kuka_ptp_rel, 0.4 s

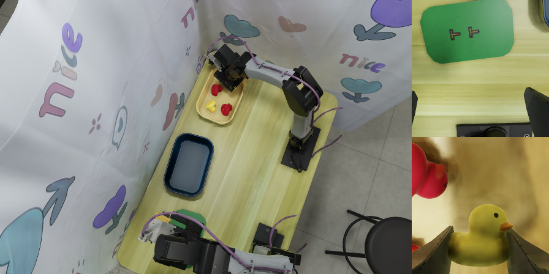R joints -20 105 72 -40 0 0, 341 -353 45, 27 -10 -96, -34 -94 0, 40. L joints 11 86 111 -86 5 10, 282 274 313, 50 1 -87, -1 -100 -1, 87. Camera 234 183 1348, 9 -22 -97, -93 -38 0

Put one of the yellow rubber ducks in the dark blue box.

R: PTP_REL {A1 7.80, A2 -6.09, A3 2.01, A4 -8.17, A5 1.71, A6 5.11}
R: GRIP(28.4)
